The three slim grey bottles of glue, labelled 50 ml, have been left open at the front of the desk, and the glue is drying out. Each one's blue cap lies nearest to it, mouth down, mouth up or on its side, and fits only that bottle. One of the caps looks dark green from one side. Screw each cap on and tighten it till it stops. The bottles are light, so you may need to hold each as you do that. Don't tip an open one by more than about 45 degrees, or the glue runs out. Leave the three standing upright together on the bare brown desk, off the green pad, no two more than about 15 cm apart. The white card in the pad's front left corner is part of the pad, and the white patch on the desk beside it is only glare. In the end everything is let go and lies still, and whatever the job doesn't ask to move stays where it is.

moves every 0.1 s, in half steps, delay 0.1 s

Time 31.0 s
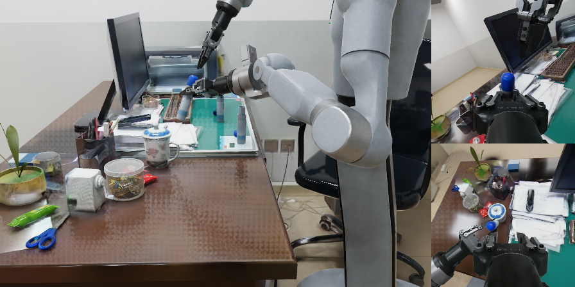C519 R482552572456586473482521596045e577462655 L471568558421530553561537570023e560562433

R553526532503498506500 L533512448511500486490
R554530530e550502522 L531518451508500486490
R552532526502500504500e547502519 L528526456508500486490e518452443
R553534532505498508500 L528540456510500483490e515446444
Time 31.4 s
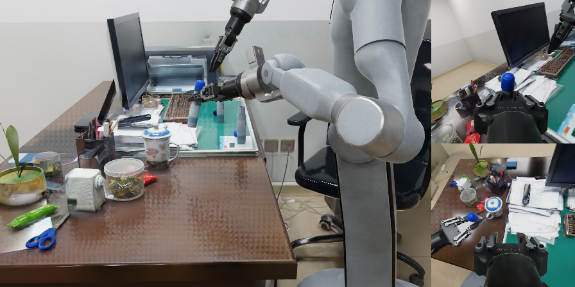C519 R492557578453584474480518596045e586463660 L477571548424534556564525572023e568554422

R552534526 L522542462506500485490
R550538522502500501500 L515550474508500486490
R547540526504500505500 L511564478509500485490
R548540521502500504500 L508566479506498485490
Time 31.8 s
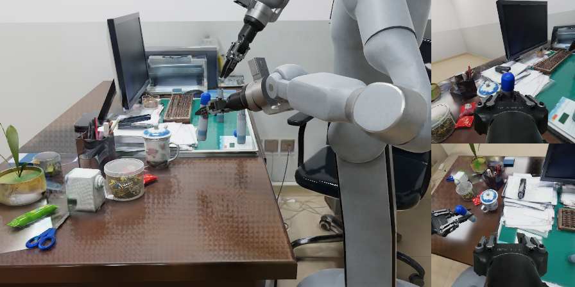C519 R500562583450583476478514596045e595466663 L482578543428537559567513573023e571546414

R546540520501500503500 L502566485505498487490
R547542523502498504500 L501572494505500487490
R543540521 L500568493503500490490
R544544519501500503500 L500548496
